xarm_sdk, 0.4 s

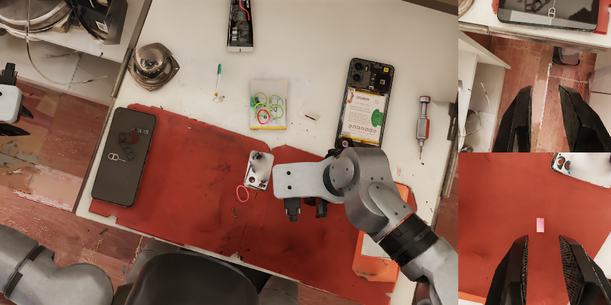R 243 -94 45, -11 27 -96, 94 35 -1, 24. L 203 337 108, 8 -52 -85, -99 -17 1, 21. Camera 101 -11 932, 18 6 -98, 30 -95 0
right.set_servo_cartesian([243.1, -93.9, 44.7, -179.4, -16.9, 110.1])
right.set_gripper_position(244)
left.set_servo_cartesian([203.1, 337.4, 107.7, 179.2, -31.5, -79.8])
left.set_gripper_position(219)

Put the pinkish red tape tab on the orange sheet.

right.set_servo_cartesian([243.5, -97.1, 42.7, -179.2, -16.2, 109.9])
right.set_gripper_position(259)
left.set_servo_cartesian([203.0, 337.4, 107.6, 179.1, -31.5, -79.7])
left.set_gripper_position(218)
